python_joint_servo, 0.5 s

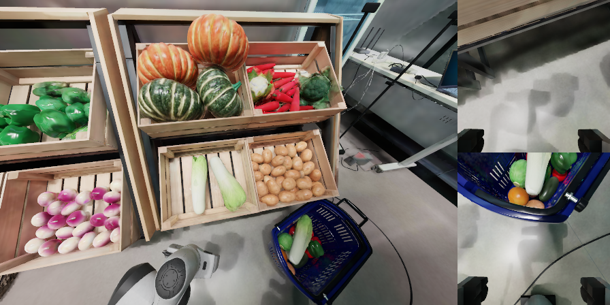R joints -1 -42 -1 -144 1 104 46, 336 -254 431, 3 2 -100, -4 -100 -2, 78. L joints 4 -50 -6 -148 0 110 30, 330 240 452, 20 7 -98, 25 -97 -2, 78. Camera 357 120 1160, 58 25 -78, 43 -90 2
right.servo_j([-0.011, -0.737, -0.012, -2.514, 0.015, 1.808, 0.807])
right.gripper.move(0.078)
left.servo_j([0.061, -0.876, -0.097, -2.589, -0.005, 1.915, 0.527])
left.gripper.move(0.078)

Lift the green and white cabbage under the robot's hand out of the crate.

right.servo_j([-0.051, -0.586, 0.103, -2.180, -0.002, 1.769, 1.051])
left.servo_j([0.223, -0.736, -0.196, -2.236, 0.059, 1.834, 0.313])
